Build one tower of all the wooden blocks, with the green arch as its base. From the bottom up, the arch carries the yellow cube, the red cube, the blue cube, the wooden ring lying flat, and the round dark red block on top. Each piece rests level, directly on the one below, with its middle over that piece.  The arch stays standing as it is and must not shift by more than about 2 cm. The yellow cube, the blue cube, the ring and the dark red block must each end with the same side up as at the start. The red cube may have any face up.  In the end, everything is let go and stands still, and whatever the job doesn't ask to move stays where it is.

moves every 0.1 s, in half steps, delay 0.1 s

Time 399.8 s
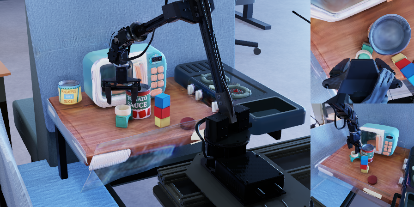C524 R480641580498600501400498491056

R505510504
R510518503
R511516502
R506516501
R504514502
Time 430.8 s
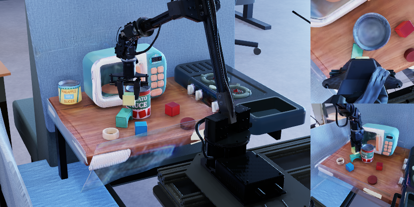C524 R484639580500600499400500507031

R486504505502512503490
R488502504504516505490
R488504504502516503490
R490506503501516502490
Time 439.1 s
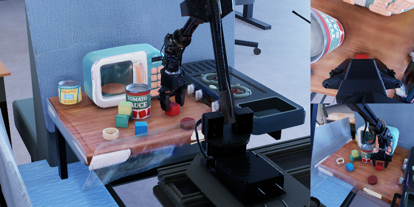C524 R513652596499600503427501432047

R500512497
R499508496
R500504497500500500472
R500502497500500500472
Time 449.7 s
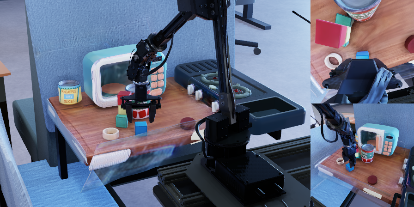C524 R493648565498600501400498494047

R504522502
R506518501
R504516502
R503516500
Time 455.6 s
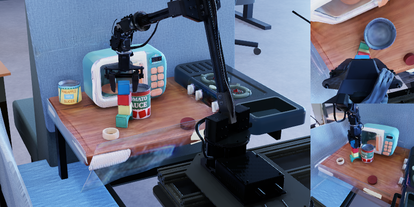C524 R481633580498600501400498493047

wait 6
R500482500
R500464500
R498442497
R493422493
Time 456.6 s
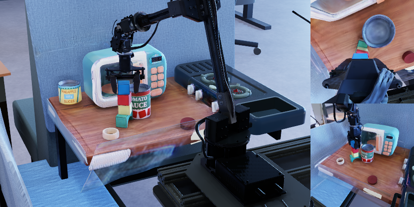C524 R483633579501600498400501493047

R479430471505500504509
R471452447505500504509
R472468444502498503505
R476500446
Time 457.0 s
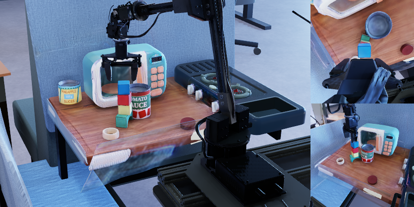C524 R479623574499600500400499495055

R480528448
R482534454
R483540463
R486552473
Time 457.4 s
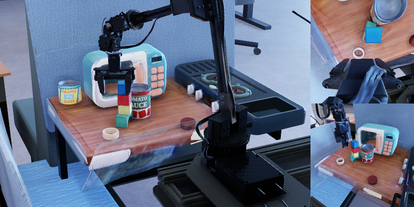C524 R476629565499600499400499495055

R491552477
R494550485
R498554487
R499548488
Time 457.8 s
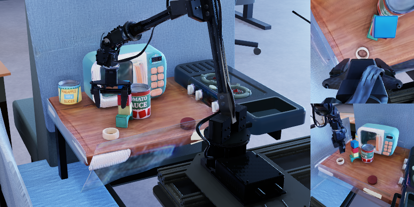C524 R474637562496600501400496494055

R500532493
R500526493
R499526496
R499526496
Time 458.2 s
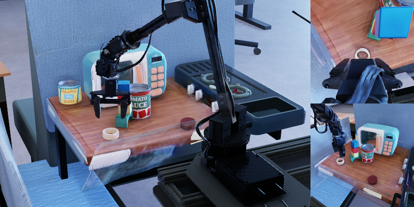C524 R474643562497600501400497494055

R501524494
R502520496
R500518497
R500520497
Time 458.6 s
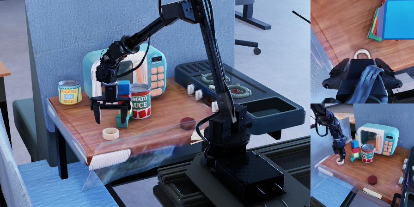C524 R474647561497600501400497494055

R500518497
R502512496
R500508497
R500506497
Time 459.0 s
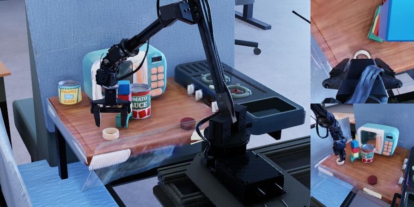C524 R474649561497600501400497494055

R500506497
R500506497
R500504497
R499504498
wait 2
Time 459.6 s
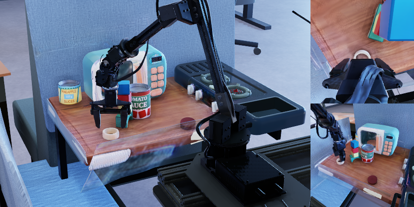C524 R474649561498600500400498494055

hold
hold
R500508500
R500516500
R502516499
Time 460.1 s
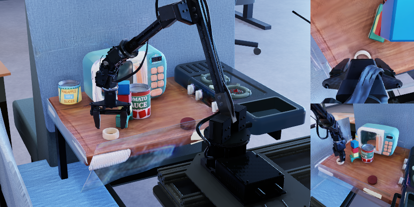C524 R473650561497600501400497495055

R502516499
R502516499
R502518499
R502516499
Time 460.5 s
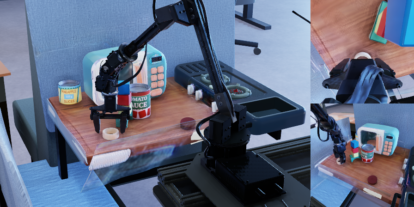C524 R473653561497600501400497495055

R503512498
R502508499
R502504499500500497475
R503502500502498499475
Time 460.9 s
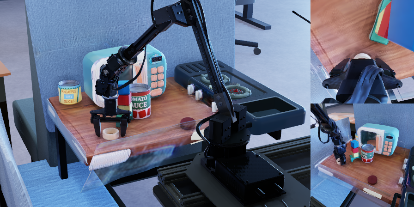C524 R473655561498600500400498495050

R501500502500498500486
R501500502500500500490
R502500499500500500490
R500500500500498500490
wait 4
R501484502
R500466500
R500440503
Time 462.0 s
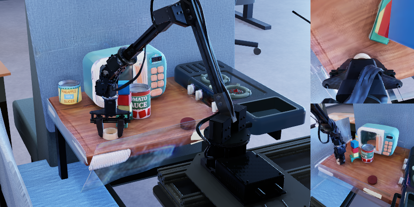C524 R474655561499600500400499495041

R498416504
R495390514505500506490
R494376522506500508490
R498374531506500508490
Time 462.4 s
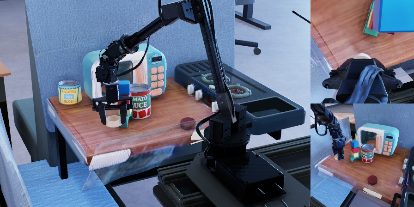C524 R476643559503600497400503494041

R503376538506500508490
R513398559506502508490
R522416575506504508490
R526452570505506506490
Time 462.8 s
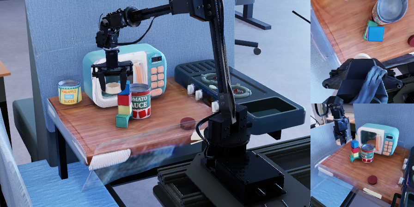C524 R476624567502600498400501491041

R524480557504506505490
R518494541
R511498529
R509508519
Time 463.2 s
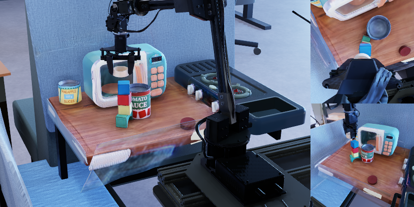C524 R480619577498600502400499493041

R506510515
R505510514
R504510512
R501508512
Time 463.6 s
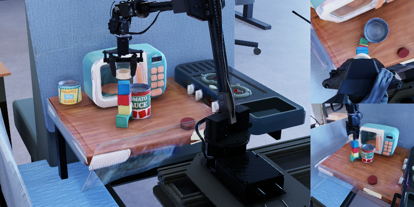C524 R481622579500600500400500493041

R501508509
R499510506
R500506503
hold
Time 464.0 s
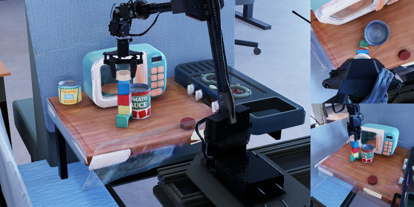C524 R481623581499600501400499494041

hold
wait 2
R503506500
R504512499
R505516496
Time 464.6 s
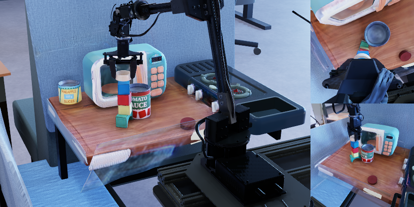C524 R481624581498600502400498494041

R503512498
R502508499
R500508500
R502504499
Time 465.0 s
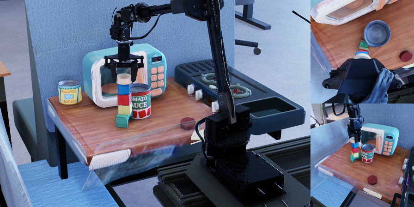C524 R482626581498600502400498494041

hold
R500502497500500500516
R500502497500500500516
R502502499499500498511
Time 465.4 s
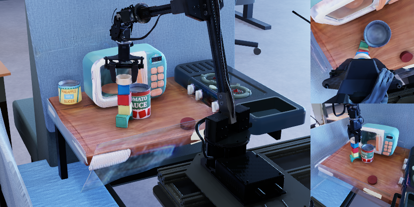C524 R482626581498600502400498494049

hold
hold
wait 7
R500482500
R500464500
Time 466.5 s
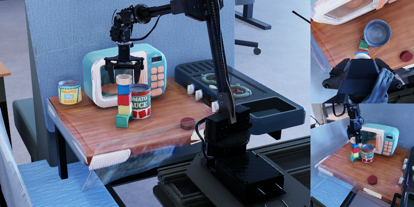C524 R482627580499600501400499494055

R509442499500496500500
R514422499502492503500
R540446498505492504500
R562468497507496507500
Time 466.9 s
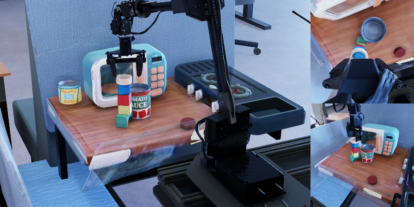C524 R484620579502600497401502489055

R571482493505498504500
R570500494
R567510493505498504500
R569516492505498504500
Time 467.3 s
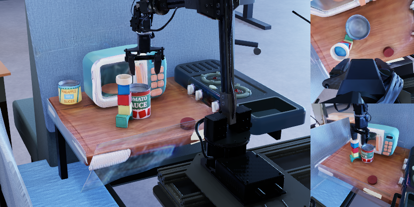C524 R497621578501600498401501486055

R567522493505498504500
R564526493504498502500
R561528493504498502500
R557534493504498502500
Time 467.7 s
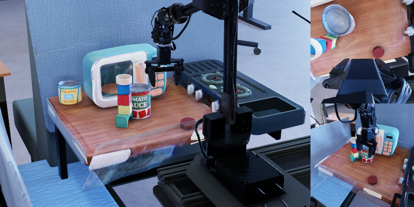C524 R509628577501600498402500482055

R555536494504498502500
R551536495
R542536497504498502500
R532536497
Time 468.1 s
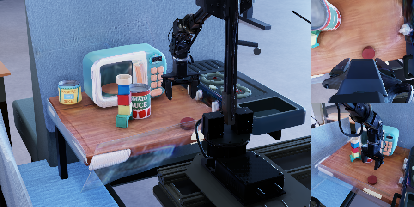C524 R519637576500600500402500478055

R525534497501498502500
R516524495
R509524496
R503522498500498500500
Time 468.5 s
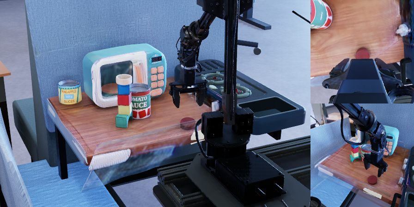C524 R523642576499600503403500476055

R502524496
R504520495497496500500
R503518498
R502518499
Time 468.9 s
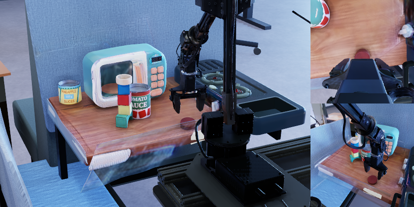C524 R523645576499600502403500474055

R500518497
R502516496
R500510497
R502504496
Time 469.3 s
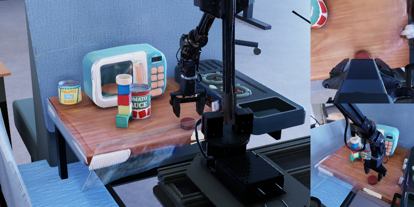C524 R523648576499600502403500474055

R503502498
hold
R498512497
R495522494
R497520492
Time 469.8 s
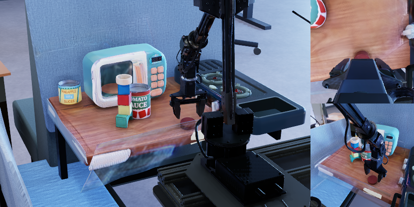C524 R523650576499600502403500474055

R496516495
R498514497
R498516497
R498518497
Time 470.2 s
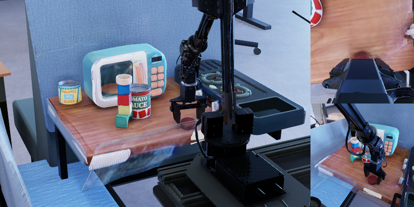C524 R524653576499600502403500474055

R500514497
R499510496
R499508498
R499504498500500500475
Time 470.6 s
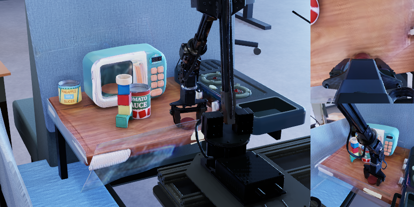C524 R524655576499600502403500474055

R499502498500500500475
R499500498500500500486
R499500498500500500490
R499502498500500500490
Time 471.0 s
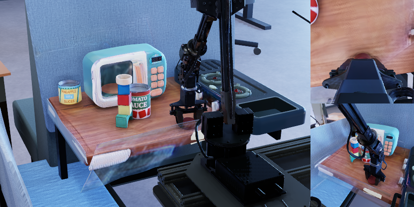C524 R524656576500600502403500474041

R499502498500500500490
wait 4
R500482500
R502464499
R495436504
R490414507
R475392513510500503490
R459380522512500503490
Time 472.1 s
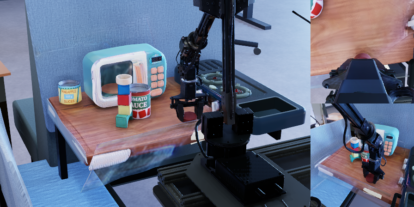C524 R523647572501600495403500475041

R439386525512498503490
R425398522510496503490
R422420519508496504490
R427436516508496504490
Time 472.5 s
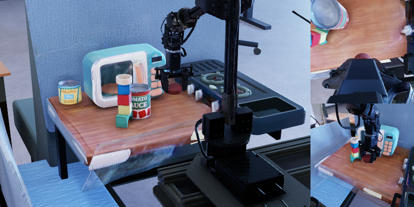C524 R512629576501600497403500476041

R431448511507496503490
R427458511
R425470512
R434480511
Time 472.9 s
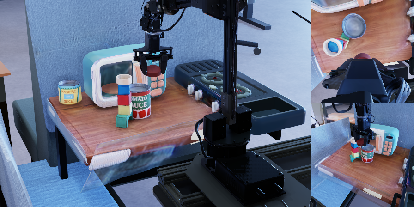C524 R498619579498600502403499476041

R441488508
R450492506
R459494505
R469494505
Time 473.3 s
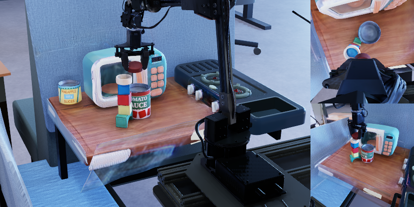C524 R488617580498600502403499475041

R476498505
R481502504
R485502503
R485500503
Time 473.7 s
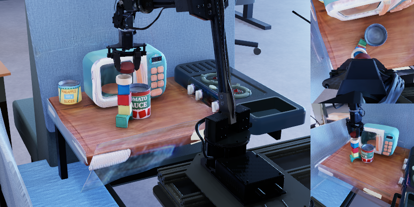C524 R483618581498600501403499475041

R488498504
R492502503
R497506502
R498504501
